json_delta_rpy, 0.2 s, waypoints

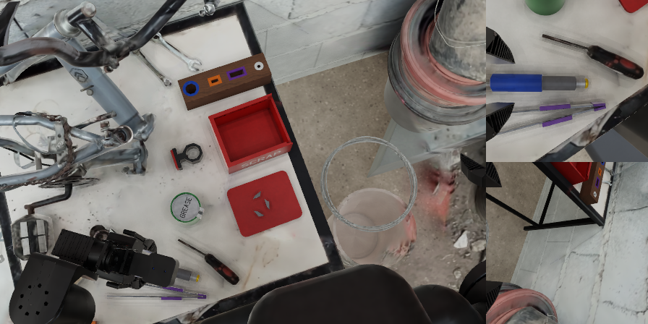R 262 -436 168, 76 32 -57, 37 -93 -3, 94. L 252 228 45, -11 -16 -98, -83 56 0, 46. Camera 160 53 1041, 22 -8 -97, -33 -94 0

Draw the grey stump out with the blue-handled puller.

{"left": {"position": {"x": -2.9, "y": -4.4, "z": -20.4}, "rotation": {"roll": -0.1, "pitch": 0.2, "yaw": 0.0}}}
